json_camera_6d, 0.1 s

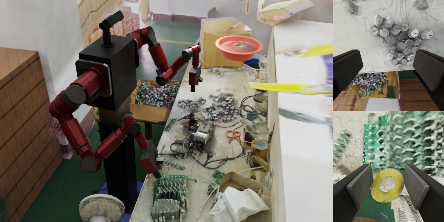R -42 293 1636, 37 79 49, -5 54 -84, 45. L 189 -164 2274, 1 81 59, -33 56 -76, 78. Camera 1276, 0 -83 -56
{"right": {"position": [-0.042, 0.293, 1.636], "rotation": [0.926, -0.292, -0.238, -0.046, 0.541, -0.840], "gripper": 0.045}, "left": {"position": [0.189, -0.164, 2.274], "rotation": [0.944, 0.187, -0.271, -0.329, 0.558, -0.762], "gripper": 0.078}}

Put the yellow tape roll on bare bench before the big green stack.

{"right": {"position": [-0.083, 0.295, 1.635], "rotation": [0.924, -0.267, -0.273, -0.081, 0.563, -0.823], "gripper": 0.042}, "left": {"position": [0.189, -0.164, 2.274], "rotation": [0.944, 0.187, -0.271, -0.329, 0.558, -0.762], "gripper": 0.078}}
